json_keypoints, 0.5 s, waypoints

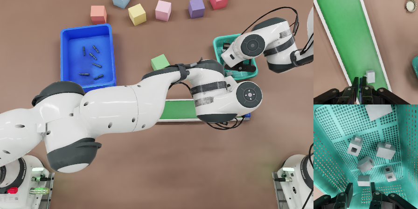R 541 -337 43, 51 -15 -84, 15 99 -8, 33. L 238 -250 77, 21 -7 -98, 93 -30 22, 8. Camera -86 0 1038, 34 2 -94, 0 -100 -2
{"right": {"points": [479.6, -319.6, 144.5, 537.4, -363.2, 45.2, 545.3, -311.3, 41.0]}, "left": {"points": [212.3, -241.8, 194.5, 250.4, -254.1, 80.5, 224.8, -245.7, 74.4]}}

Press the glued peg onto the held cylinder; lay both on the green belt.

{"right": {"points": [479.6, -319.5, 144.4, 537.4, -363.2, 45.2, 545.3, -311.3, 41.0]}, "left": {"points": [212.5, -239.8, 193.3, 246.9, -250.8, 78.4, 228.3, -244.7, 74.0]}}
